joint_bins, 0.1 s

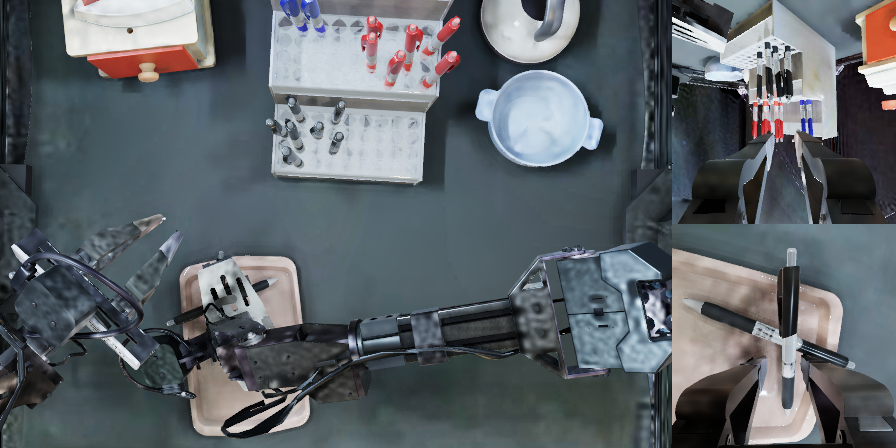R joints 11 46 -30 -16 59 -1, -77 122 26, 17 28 -94, 92 30 26, 26. L joints -39 -18 48 71 76 -116, 6 162 219, 67 -63 -39, 69 72 2, 15. Camera 1 1 852, 2 -1 -100, 1 -100 1

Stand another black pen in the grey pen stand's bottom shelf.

128 128 128 128 128 128 98 128 128 128 128 128 128 57
